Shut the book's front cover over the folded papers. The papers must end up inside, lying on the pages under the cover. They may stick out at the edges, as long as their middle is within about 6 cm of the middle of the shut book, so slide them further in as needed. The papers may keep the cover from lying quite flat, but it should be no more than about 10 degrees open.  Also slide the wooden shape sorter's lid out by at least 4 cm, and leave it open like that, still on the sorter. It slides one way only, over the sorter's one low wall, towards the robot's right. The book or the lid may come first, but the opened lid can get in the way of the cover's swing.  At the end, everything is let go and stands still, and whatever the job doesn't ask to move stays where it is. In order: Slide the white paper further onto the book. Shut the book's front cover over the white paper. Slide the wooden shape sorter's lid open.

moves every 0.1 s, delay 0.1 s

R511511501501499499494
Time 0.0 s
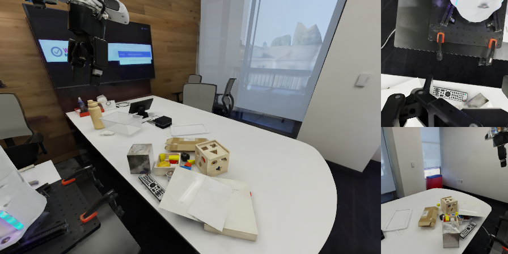C526 R429517342481596478418497557088e354440278

R521521502502497499494
R521520501502497499495
R527526500502496499491
R532529500502495498491
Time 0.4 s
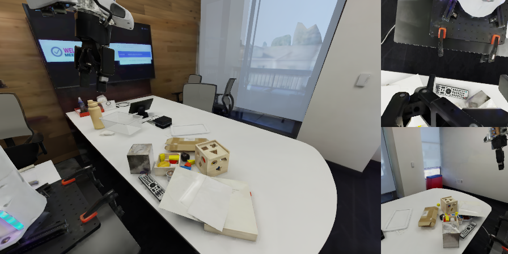C526 R434522343482596480417496556080e356439280

R537533500502494498493
R530527498501495498500
R531528498502495498492
R534529499502495498492
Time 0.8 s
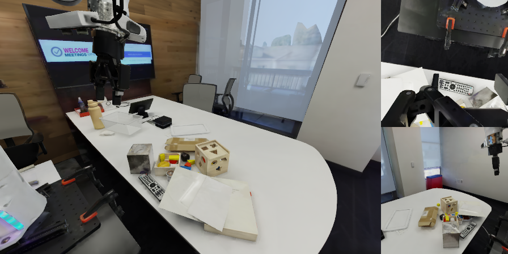C526 R442531344484597481415496552071e362436284

R538532499503494497493
R532527498502495498500
R532528498501495498491
R534530499502495498491
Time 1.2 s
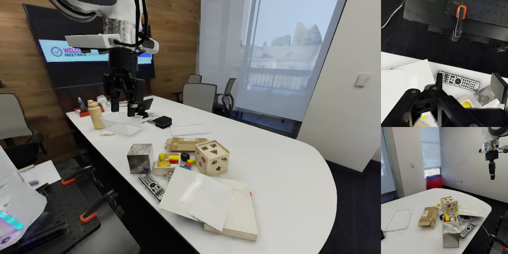C526 R450539344486598484413496549063e368434288

R538533499502494498492
R532527497501495498500
R533528497501495498491
R536528499502494497491
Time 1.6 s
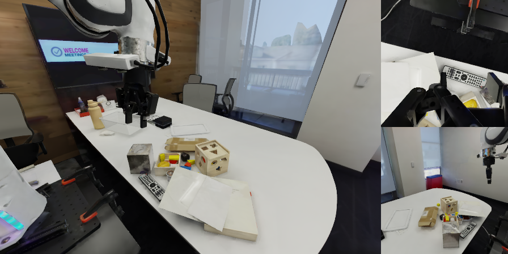C526 R458548345488598486411496545053e375432294

R541530500502494497493
R535524499501495498500
R536526499501495498491
R538527502502495498491
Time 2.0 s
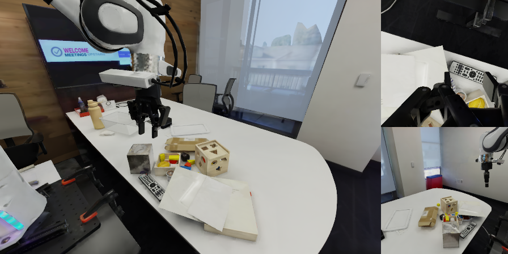C526 R466557345491599488409497541043e382432301

R541531503503495498493
R534525503502496499500
R535527503502495499491
R537529504503495499491
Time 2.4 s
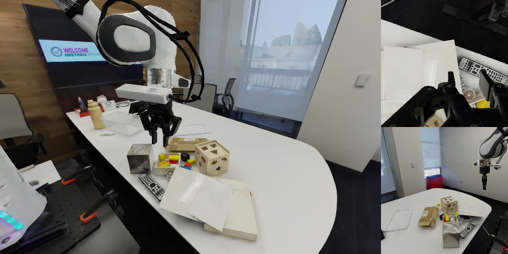C526 R475565345493599489407498537034e391433309

R541532505503495499494
R535526503502496499500
R537528502502495499492
R539529503503495498491
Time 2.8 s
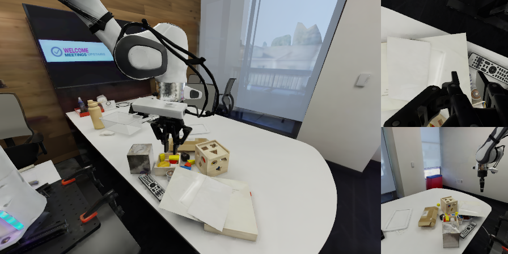C526 R483573346494600492406497533026e400435317

R543532503503495498493
R536527501502496498500
R537529502502495498490
R538531504503495498490
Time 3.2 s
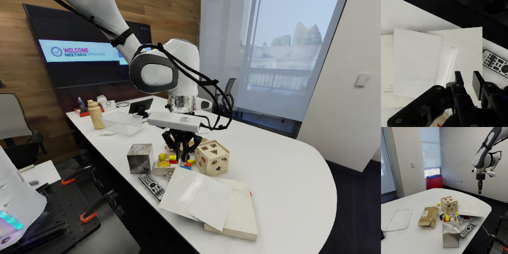C526 R492581346496600494405498530017e408440325

R540532505503495498493
R535528504503496498500
R533526504502496498492
R530522505503496498492
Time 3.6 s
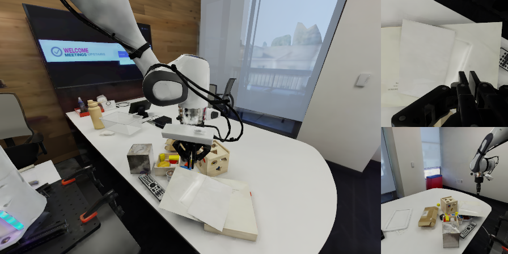C526 R500590347498600496404499526007e416445330

R527519505503496498493
R525516505503497498500
R522513504502497499500
R519511504502498499500
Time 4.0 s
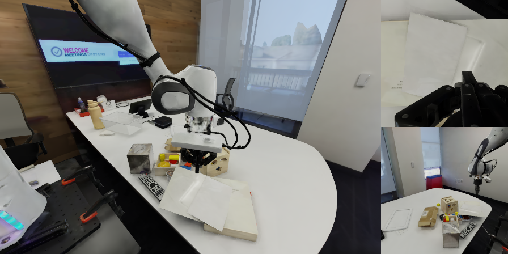C526 R504594347498600498403499524001e421449332

R517509504502498499500
R516508504502498499500
R515508503503498498500
R515508503503498498500
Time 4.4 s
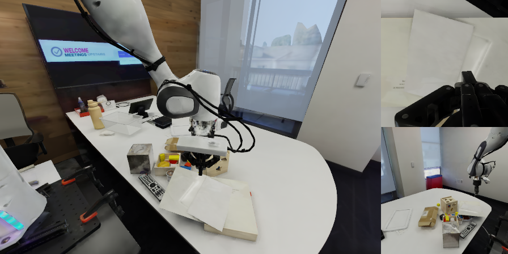C526 R508597348499600498402499522001e425452333

R513506503502499499500
R511504502
R509502503
R507501503
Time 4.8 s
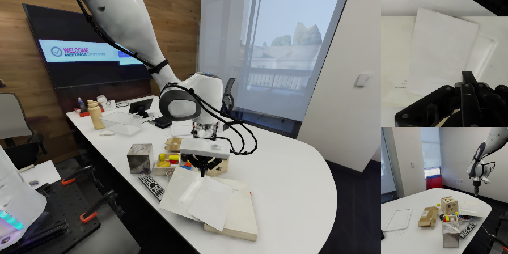C526 R509599347499600498402499522001e426453334

R506500503
R506500503
R506500502
R504500501
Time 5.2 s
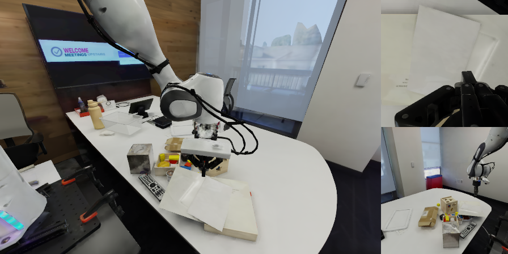C526 R510599348499600499402500522001e427454334

R502501500
hold
hold
hold
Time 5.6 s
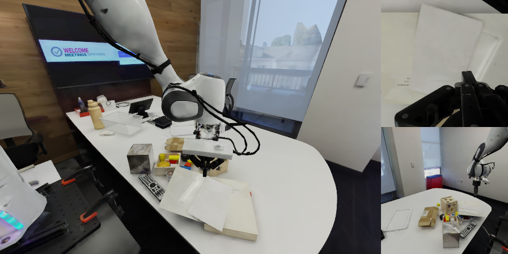C526 R511599348499600500402500521001e428455334

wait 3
R505508500
R510518501
R517530501
R523541501
R527547501
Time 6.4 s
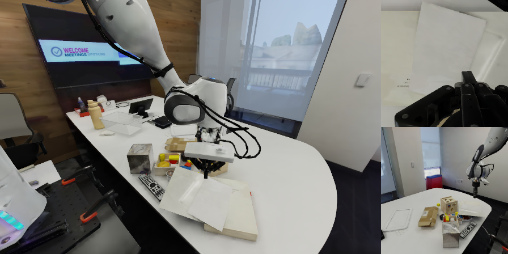C526 R513604348499600500402499521001e431459335

R529549501
R530549502
R531549502
R525537503
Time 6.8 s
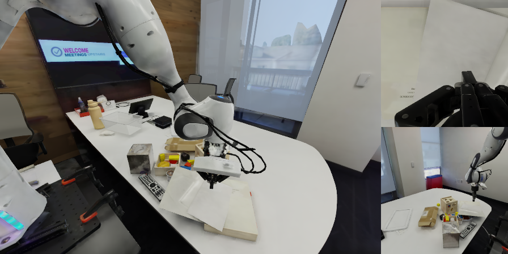C526 R520618348498600500402498522001e439469336

R523538503
R521540503
R516530503
R513529502
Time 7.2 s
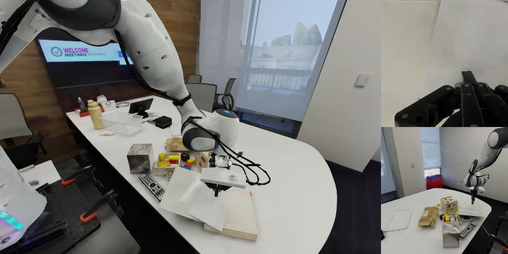C526 R524629349498600500402498522001e445479337

R510527502
R508523502
R506520502
R506517501
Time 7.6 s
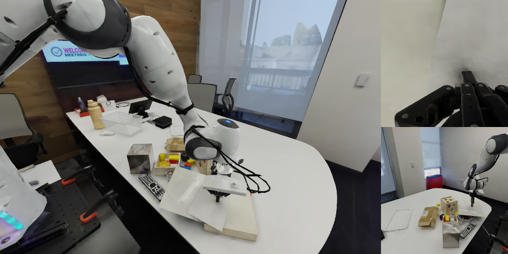C526 R526635349498600500402498522001e448485337

R507516501
R512516501
R518516501
R525516501
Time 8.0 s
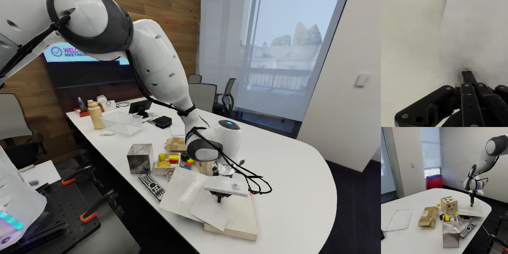C526 R528635349499600500402499522001e448487337

R529516500
R532516500
R533516499
R533516499
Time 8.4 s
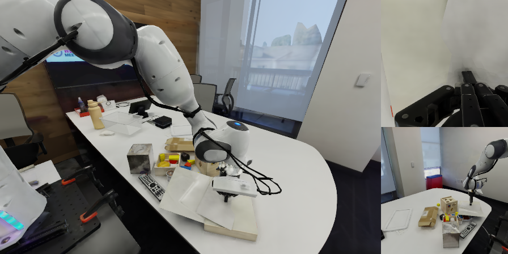C526 R537636350500600502403500522001e451493336

R532516498
R527512497497498500500
R522508496497498500500
R515499495496498500500
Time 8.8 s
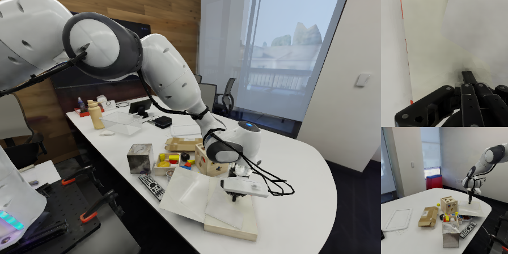C526 R545636351500600503402499522001e453498334

R509490495496499500500
R500474495495499500500
R493460495495499499500
R476458494493500496514
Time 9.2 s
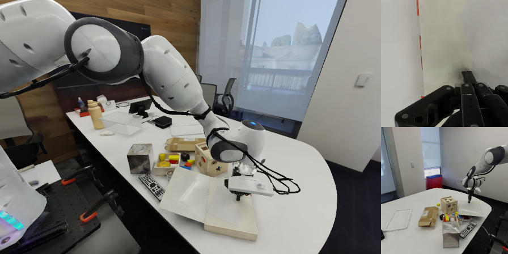C526 R548633351502600503402501521001e452497335

R458462493491501494509
R444469492490502492507
R448477492491502494500
R444480491491503493508
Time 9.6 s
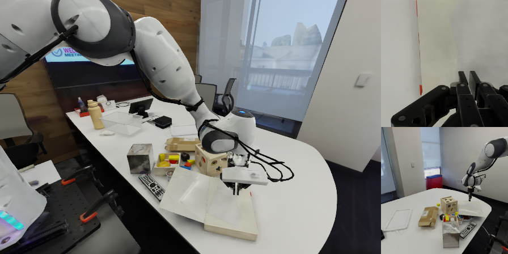C526 R541626351509600498403509520010e447487339

R444480489491503491508
R441479487490503490506
R449481489492503492500
R447480491492503491508
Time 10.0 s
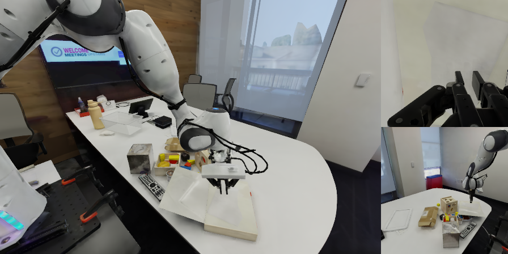C526 R528625350517598491404519521018e440479346

R447478491493503490508
R444478491492503489506
R452480493494503491500
R451480494494503491508
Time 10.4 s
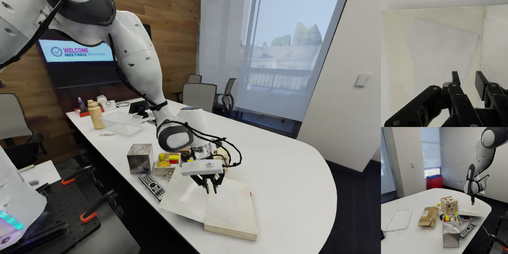C526 R516622349526595483407529520026e430474355

R451480494494503490508
R447479492494503489506
R455481494496503490500
R454481494496504490508
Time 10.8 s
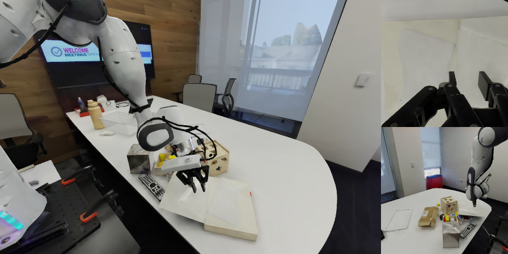C526 R503620349534591477410539519034e418473365

R454482493495504489508
R452481492494504487506
R461484493495503489500
R461485493495503488509
